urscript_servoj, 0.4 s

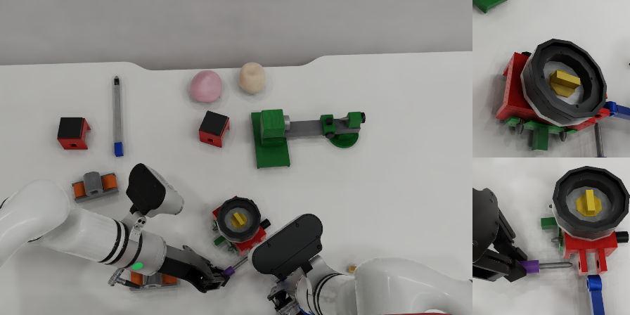R joints 36 108 -159 -97 17 67 60, 250 -48 34, 29 19 -94, 56 -83 1, 10. L joints -33 -100 137 51 71 51 -128, 266 57 33, -8 -65 -75, -73 -48 49, 12. Camera 95 37 796, 45 -2 -90, -5 -100 0
servoj([0.6348, 1.8909, -2.7790, -1.6939, 0.3044, 1.1753, 1.0456]) # right
rq_move(214) # right
servoj([-0.5823, -1.7534, 2.3982, 0.8956, 1.2387, 0.8862, -2.2279]) # left
rq_move(203) # left

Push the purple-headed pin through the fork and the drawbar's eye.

rq_move(255) # right
servoj([-0.5911, -1.7640, 2.3923, 0.8815, 1.2350, 0.8893, -2.2241]) # left
rq_move(255) # left
